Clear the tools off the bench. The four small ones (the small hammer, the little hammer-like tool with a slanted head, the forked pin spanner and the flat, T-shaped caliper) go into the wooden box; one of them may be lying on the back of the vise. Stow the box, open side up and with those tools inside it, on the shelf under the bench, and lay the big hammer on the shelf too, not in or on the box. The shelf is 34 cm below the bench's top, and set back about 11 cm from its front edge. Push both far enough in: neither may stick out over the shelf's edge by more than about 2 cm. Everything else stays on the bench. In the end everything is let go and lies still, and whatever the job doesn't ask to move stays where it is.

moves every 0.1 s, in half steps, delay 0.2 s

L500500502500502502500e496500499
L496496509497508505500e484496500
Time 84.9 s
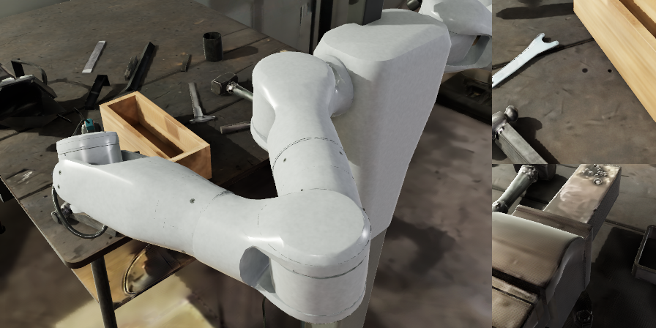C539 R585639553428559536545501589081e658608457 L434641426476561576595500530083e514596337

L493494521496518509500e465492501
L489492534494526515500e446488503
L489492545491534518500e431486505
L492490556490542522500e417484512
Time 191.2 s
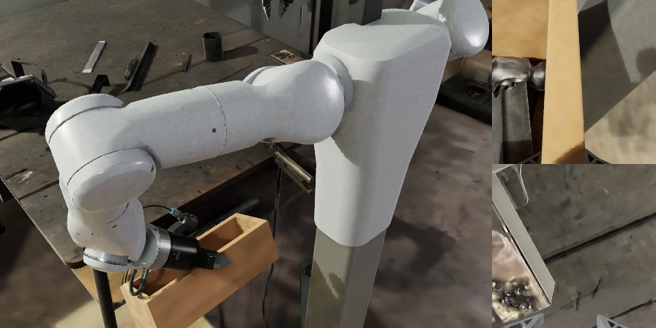C539 R518629565495598517403500475023e589547524 L491702416573561531563458434014e456591367

L540564455496496499490e532556471
L528538472e524532479
L518514484e511512490
L509502496
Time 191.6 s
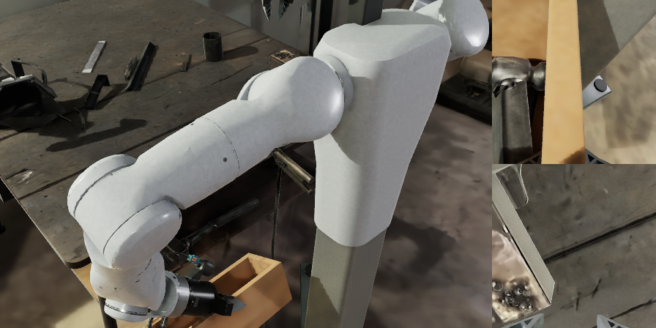C539 R518629565495598517403500475023e589547524 L498717407572562531564456437014e461603361

L504498501
L506498500
L506498500
L506498500
L504498501
hold
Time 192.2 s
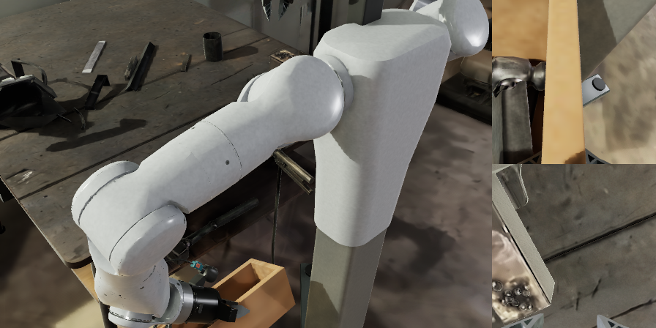C539 R518629565495598517403500475023e589547524 L498717406572561531565456437014e462605360

L496506516502492500490e505506497
L476522556507476506490e515524491
L442542609515452514490e526548486
L403554655522430520490e538572487
L373556674524416520490e549592494
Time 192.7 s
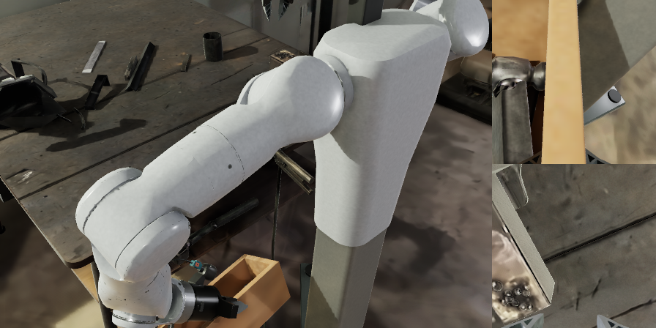C539 R518629565495598517403500475023e589547524 L493721417563562546576462448014e465611359

L355552676523406516490e554606505
L344546667520402511490e556614524
L354544647517404504490e555614543
L374540625513412497490e552608556
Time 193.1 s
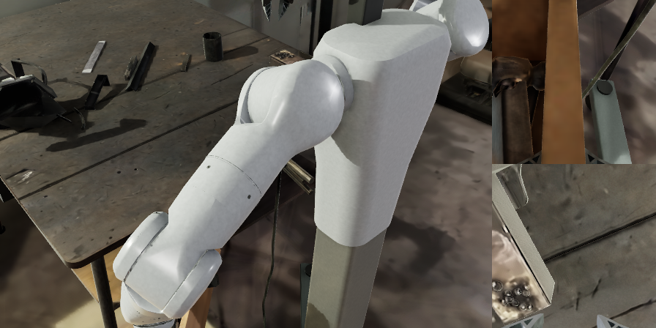C539 R518629565495598517403500475023e589547524 L461734453504558582596476512014e476631362

L403540606508424492490e547594566
L432532588507440489490e537576567
L458522570505456489490e527554558
L478510546504474493490e515532539
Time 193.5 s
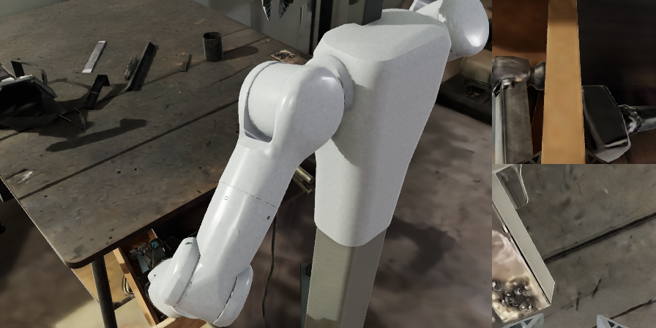C539 R518629565495598517403500475023e589547524 L445743469469556577579470554014e484646370

L489500526502490499490e506514518
L490494514
L489492510
L490492508
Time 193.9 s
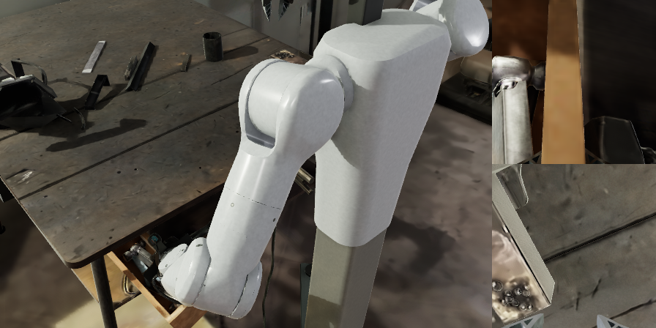C539 R518629565495598517403500475023e589547524 L443745474463557573571467562014e487651376

L490492508
L492492506
L495494505
L497496503
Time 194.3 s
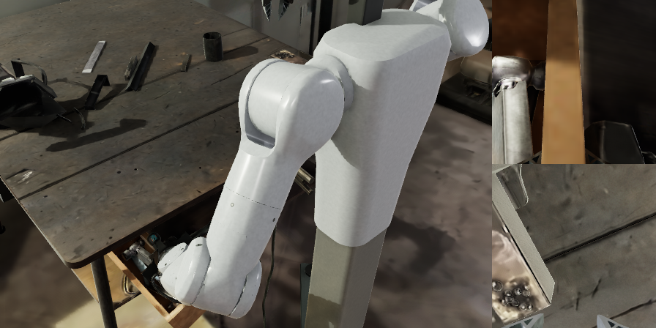C539 R518629565495598517403500475023e589547524 L442745474462556573571467562014e486651376

L499496504
hold
hold
hold
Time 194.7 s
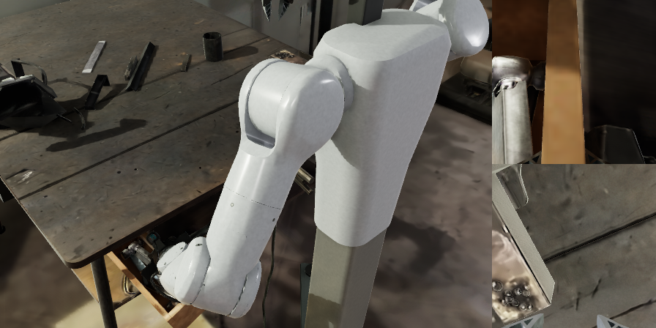C539 R518629565495598517403500475023e589547524 L442744475462556574571467562014e486652376

hold
L492508506497500505490
L486514513494500509490
L485518517494500509490
L487520517492500508490
L488520515492500508490
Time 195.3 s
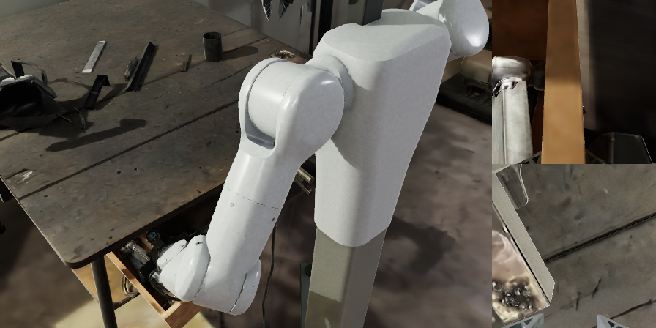C539 R518629565495598517403500475023e589547524 L440746477459556572573473563014e486653379

L485520517492500508490
L485520517492500508490
L485518517492500508490
L485518517492500508490
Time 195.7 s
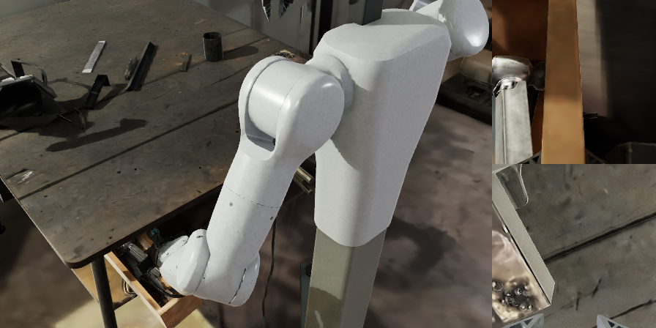C539 R518629565495598517403500475023e589547524 L436749481456557569574481564014e486656385

L488518515492500508490
L486516515492500508490
L485516517489500510490
L483518518489500510490
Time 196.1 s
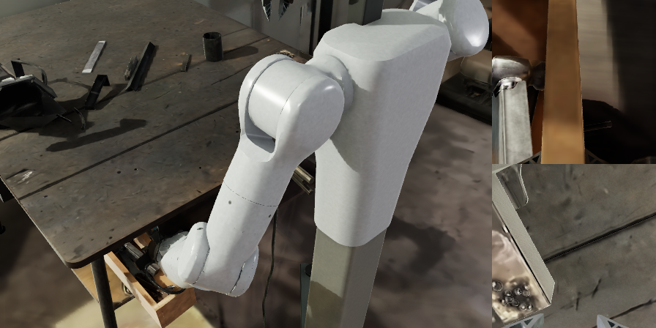C539 R518629565495598517403500475023e589547524 L433752485452558565575490565014e486658393

L483516518491500510490
L486514513492500508490
L493512504495500505490
L498516500495500503490
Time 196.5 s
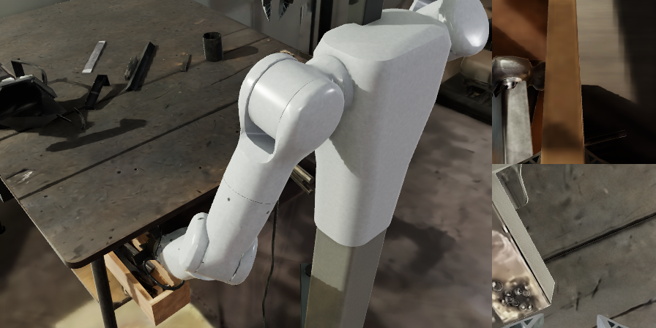C539 R518629565495598517403500475023e589547524 L430755488448559562576497565014e486659398

L501516496
L501510496
L499504498500500502516
L499502498500500502516
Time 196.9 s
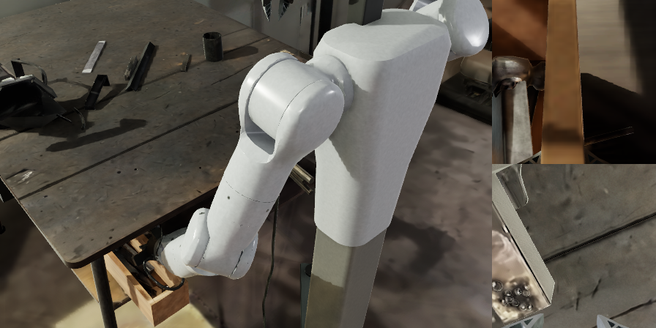C539 R518629565495598517403500475023e589547524 L430757488448559561576499565014e486659401

L501506494498500500513
L511520482494500499500
L511522480492500498500
L510518484495500497500
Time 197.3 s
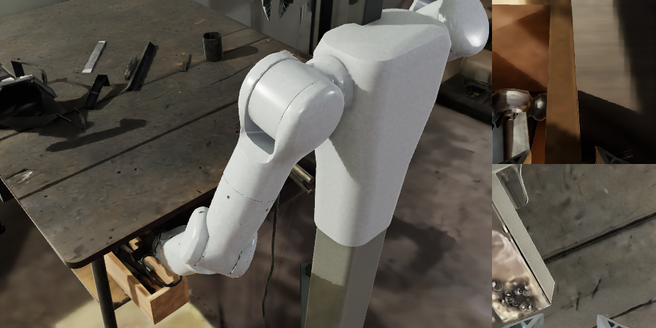C539 R518629565495598517403500475023e589547524 L429754490447557563576499565028e486659401

L506510491
L509496488500500500500
L513486483
L515482481501500502500
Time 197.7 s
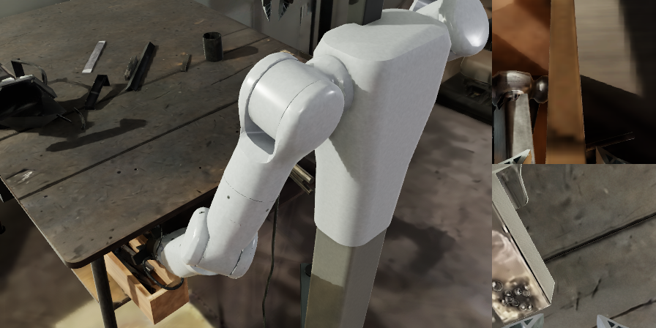C539 R518629565495598517403500475023e589547524 L430756488447558562576500565028e486659400

L513478483503500503500
L513478483503500503500
L511478482
L512480485503500503500
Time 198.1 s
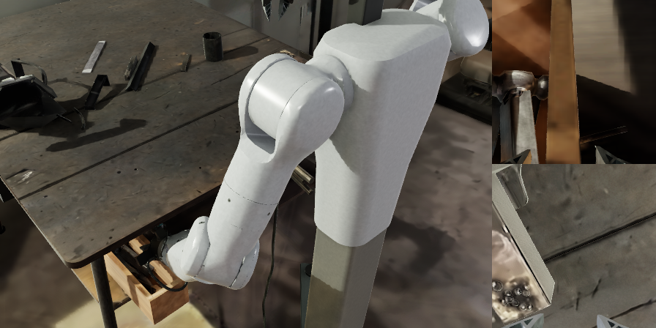C539 R518629565495598517403500475023e589547524 L433752485446556563576500565028e486658393

L512478485
L513480483503500503500
L513478483
L513480481501502502500
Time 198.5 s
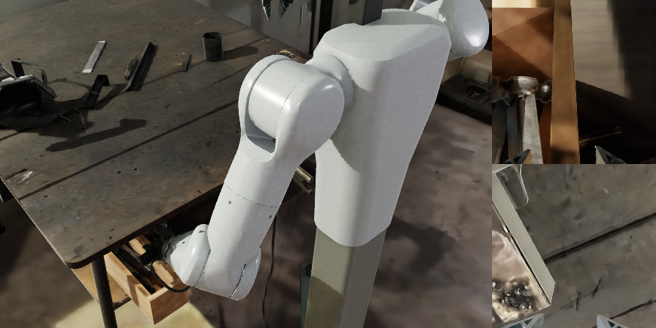C539 R518629565495598517403500475023e589547524 L435747482445553564576499565028e487657387

L513478483503502503500
L507488489
L503496495
hold
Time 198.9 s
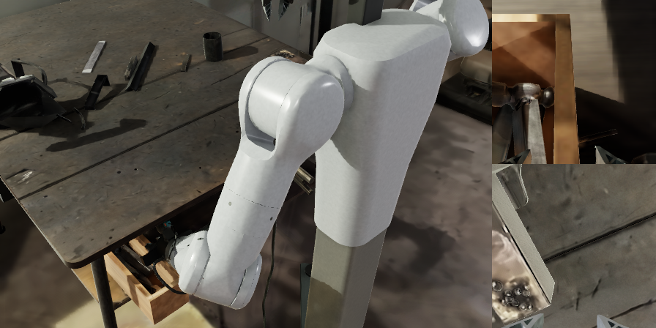C539 R518629565495598517403500475023e589547524 L438744479445552565576499565028e487655383

hold
hold
L503502480498498500500e501494486
L520506429494498499500e502478453
L545510371489498493500e503452414
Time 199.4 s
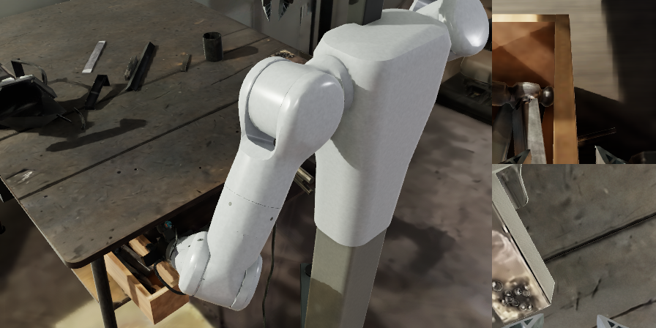C539 R518629565495598517403500475023e589547524 L438743478444551565576500565028e487653378

L566508335484500490500e500430395
L578496340485502488500e494418400
L575488368487502486500e490420423
L554488417490502489500e491444452
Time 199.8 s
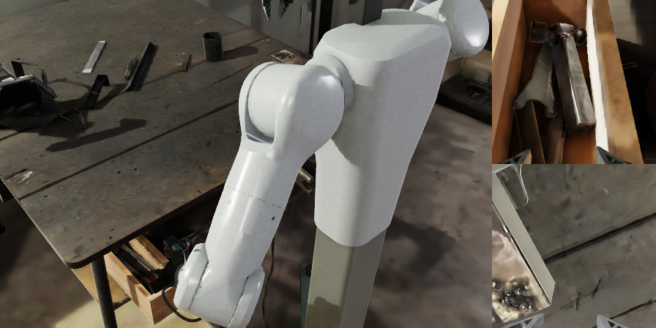C539 R518629565495598517403500475023e589547524 L449744450447559560575501566028e487644365

L525494465495502495500e497474481
L506498493
hold
hold
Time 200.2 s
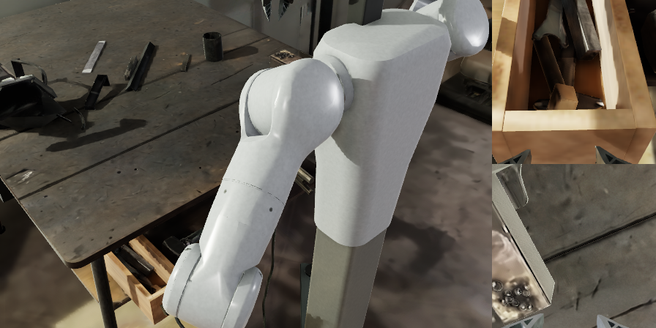C539 R518629565495598517403500475023e589547524 L456742440450564558576500565028e486636358

hold
L500512502500500500509
L497524503502500500509
L496530507501500502506
L496530507
L498528510502500500500
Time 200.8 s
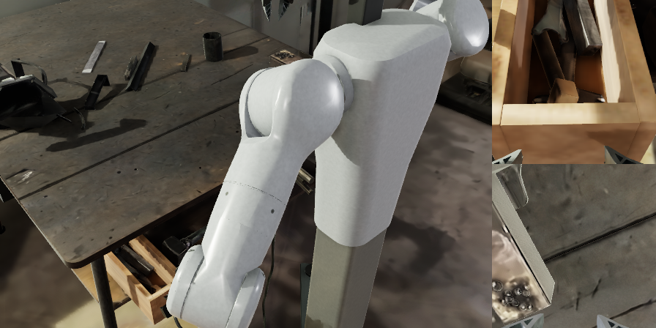C539 R518629565495598517403500475023e589547524 L455746440450564558576500565037e488638359

L496528507
L496524507501500502500
L496524507503500503509
L498528508504500501509
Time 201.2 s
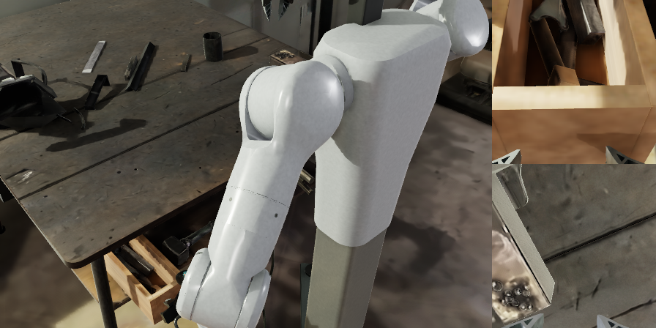C539 R518629565495598517403500475023e589547524 L455751441449563559576500565037e490643362

L498530508501500502505
L498530510
L498530510
L496528509
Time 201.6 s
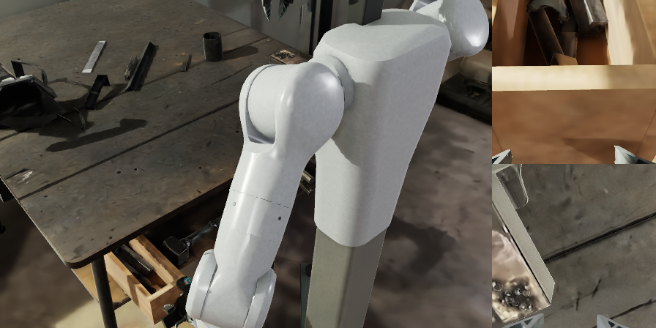C539 R518629565495598517403500475023e589547524 L454757442449562560576500565045e492647366

L496524507502500500500
L498524508503500503509
L498528508501500502509
L499530510502500500505
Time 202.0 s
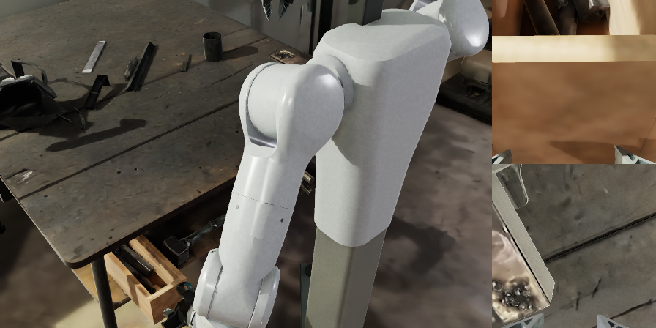C539 R518629565495598517403500475023e589547524 L453762443448560560576500565049e494652371

L495528511
L496530509
L496530509501500502500
L498524508
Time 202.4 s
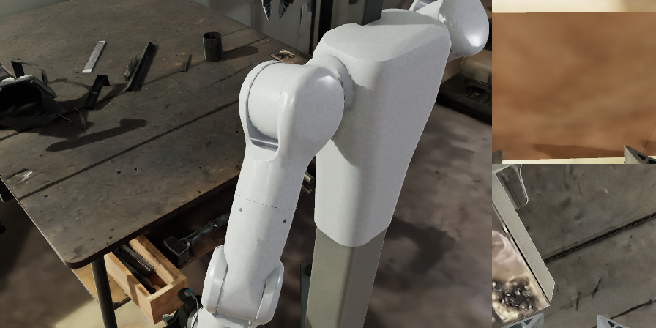C539 R518629565495598517403500475023e589547524 L453768444448560561576500565054e496656377

L496510509
L492498515
L490492516
L488490515
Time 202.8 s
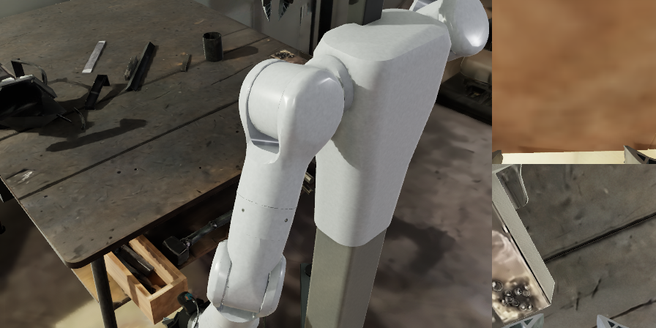C539 R518629565495598517403500475023e589547524 L452771445448559561576500565054e497658381

L486490513
L486490515
L483486518
L482484522
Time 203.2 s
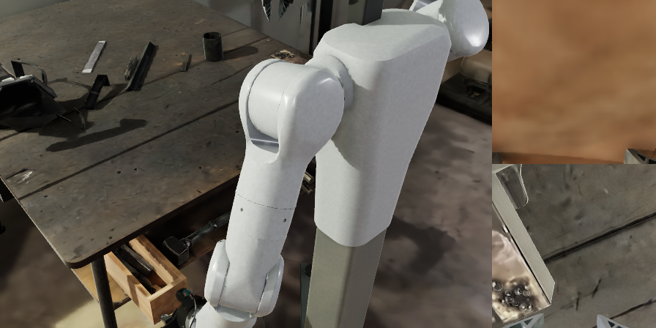C539 R518629565495598517403500475023e589547524 L451770446448561561576500565054e496658381

L479480526
L476480529505498503500
L476478531505498503500
L474476530505498503500
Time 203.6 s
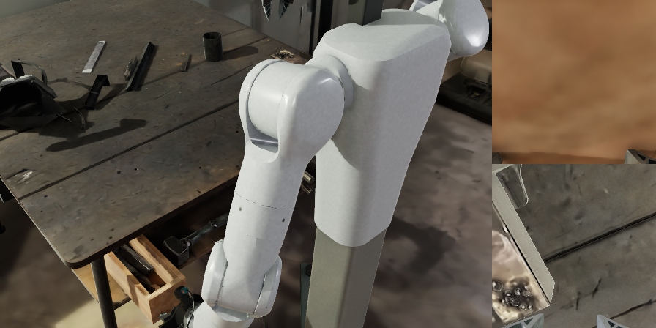C539 R518629565495598517403500475023e589547524 L451770447449561560576501565054e495657380

L473476532505500503500
L474476530505500503500
L474476530505500503500
L500500500500500500500
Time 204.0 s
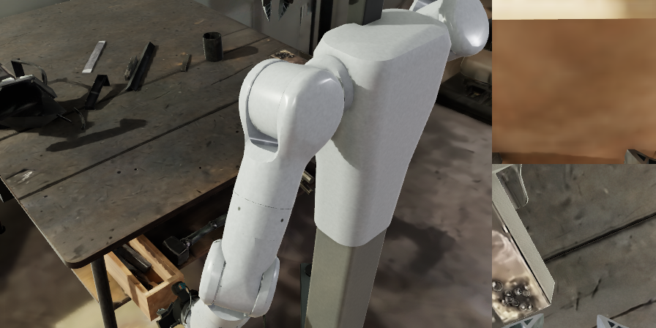C539 R518629565495598517403500475023e589547524 L450768449449561560576500565054e494657380

L500500500
L502504499
hold
hold
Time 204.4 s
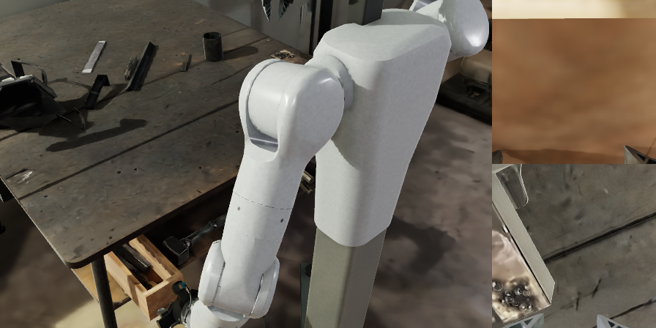C539 R518629565495598517403500475023e589547524 L449768449448561560576500565054e494656380

hold
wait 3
L500512498504500501500
L501522496507500504500
L496510501
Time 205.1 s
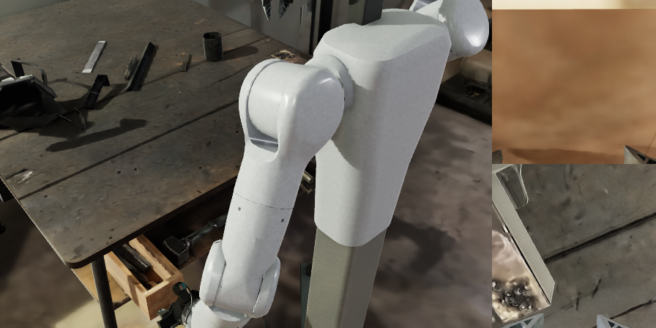C539 R518629565495598517403500475023e589547524 L450769449449560561577500564054e495657381

L489490510
L483476516
L485476511
L482470516
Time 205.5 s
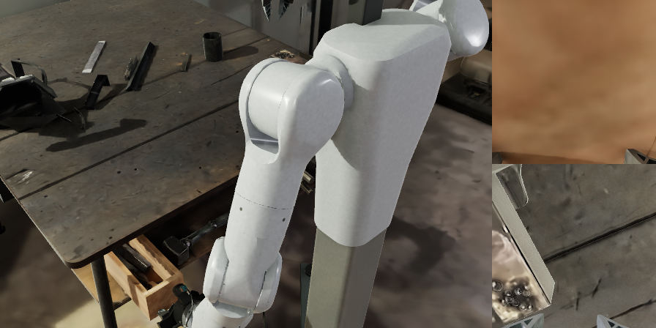C539 R518629565495598517403500475023e589547524 L449769450448559562576500565054e495658382

L476466521
L473462524
L473462526
L479472519
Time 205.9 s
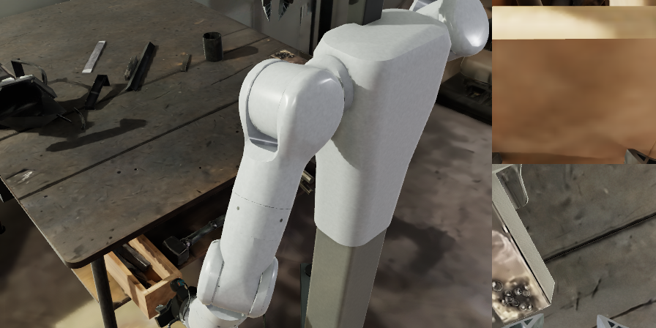C539 R518629565495598517403500475023e589547524 L448766451449560561577500564054e493656379

L479472519
L476468521
L473462526
L472460528
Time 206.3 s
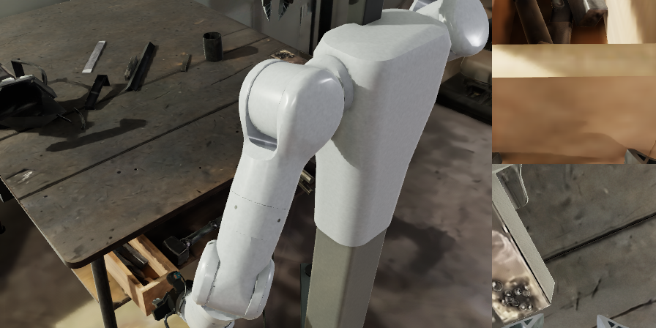C539 R518629565495598517403500475023e589547524 L446762453449561561577500564054e491654377

L473462526
L473462524
L473460524
L473462524
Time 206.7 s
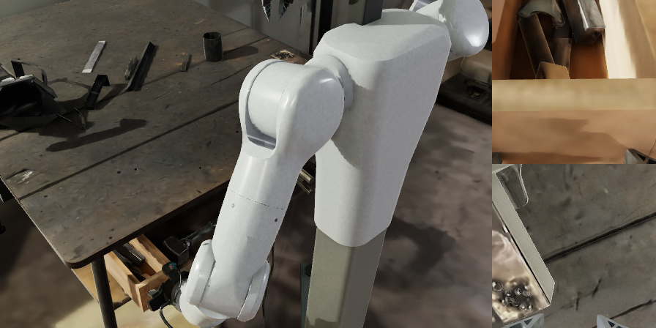C539 R518629565495598517403500475023e589547524 L444758456449560561577500564054e489653376

L476470521
L487488509
L494502500
L497506497
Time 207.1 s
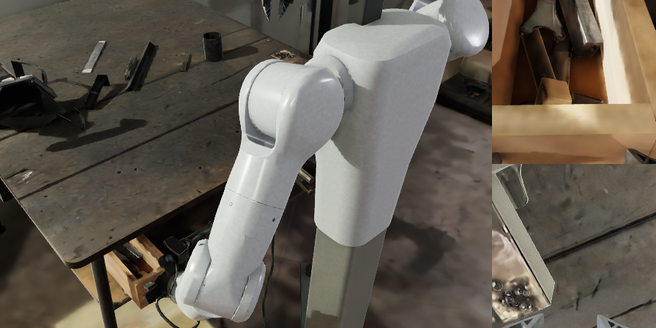C539 R518629565495598517403500475023e589547524 L442755458449560561577500564054e488652375

L496516499
L500500500500500500500
L500500500
hold
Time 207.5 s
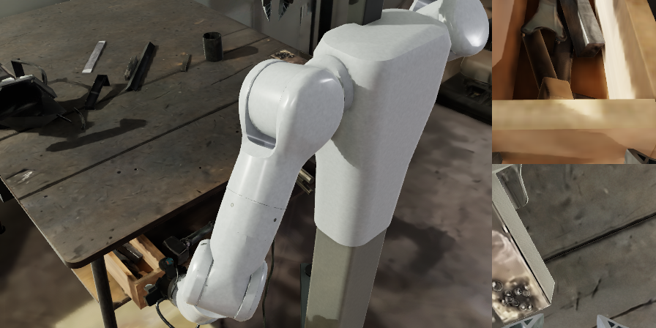C539 R518629565495598517403500475023e589547524 L442756458448559562576499564054e489652375

L495504497
hold
hold
hold
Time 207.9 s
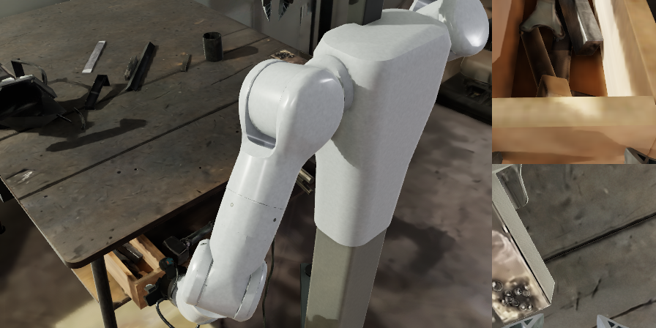C539 R518629565495598517403500475023e589547524 L442756458449559562577500564054e489653376

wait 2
L500510500
L500522498
L500530498
L500532500500498502500
L502532500
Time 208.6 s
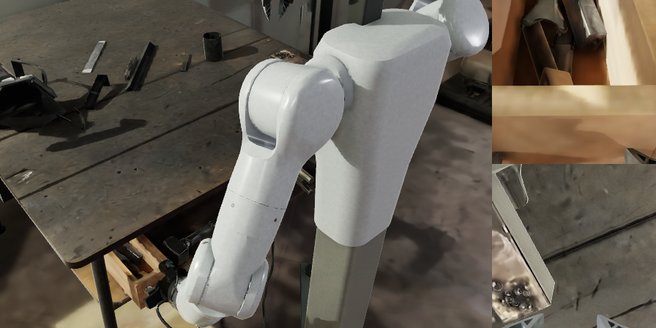C539 R518629565495598517403500475023e589547524 L442760457448558562576499565054e490655379

L504520501
L500518500
L500524498
L502532499
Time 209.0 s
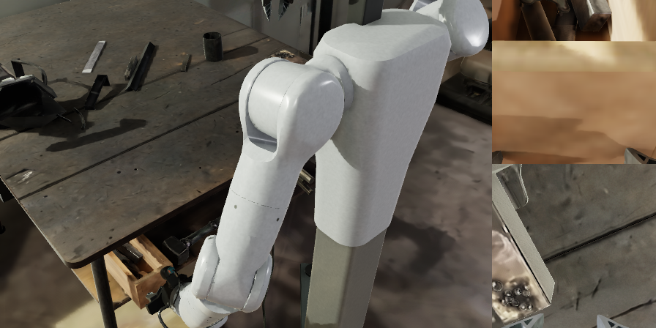C539 R518629565495598517403500475023e589547524 L442764457447558562576500565054e492657384

L502532500
L500530500
L500520500
L495500505
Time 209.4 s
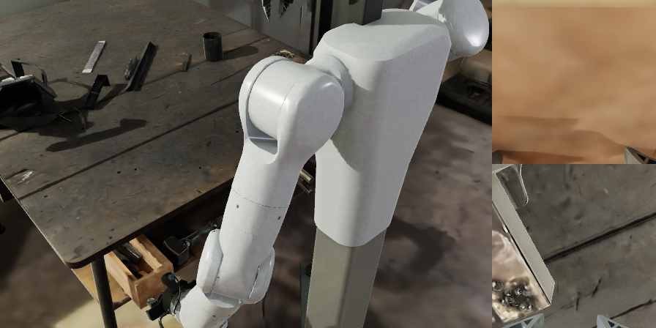C539 R518629565495598517403500475023e589547524 L442770457447558562576500565054e493660389

L491484512
L488476514
L482470520
L478466523
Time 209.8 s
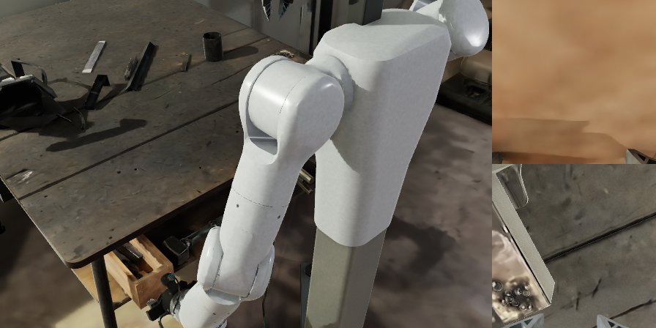C539 R518629565495598517403500475023e589547524 L442770458448560561576500565054e492660390

L475464525
L475464525
L475464525
L475464527
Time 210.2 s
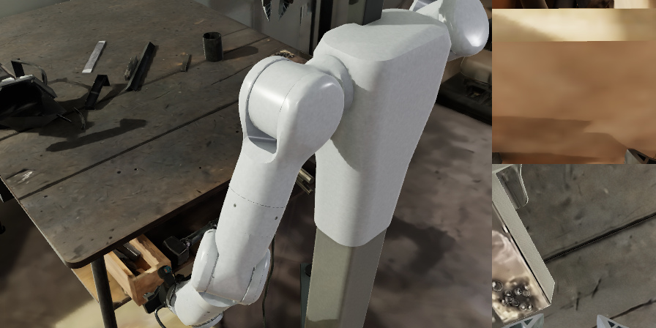C539 R518629565495598517403500475023e589547524 L439766461448560561576500565054e490658387

L475464527
L475464527
L475464525
L475462525
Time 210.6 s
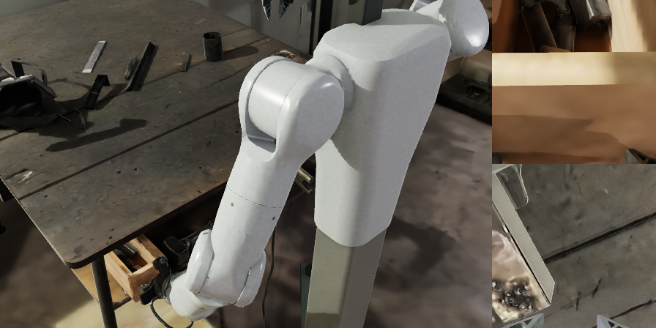C539 R518629565495598517403500475023e589547524 L437761464448560561576500565054e488656385

L475462527
L475462527
L475462527
L483468516505498503516
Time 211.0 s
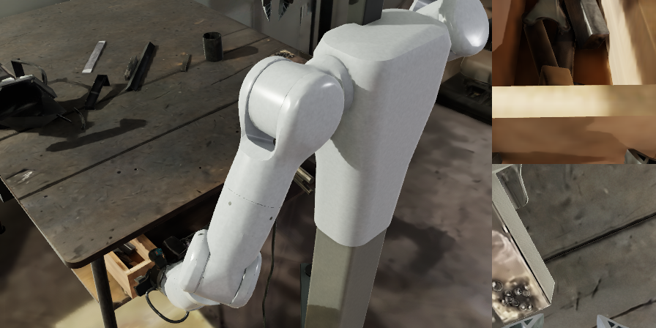C539 R518629565495598517403500475023e589547524 L435757466448561560576500565054e487655383

L493478504505498503516
L501486494503500503510
L508492492
L510498486
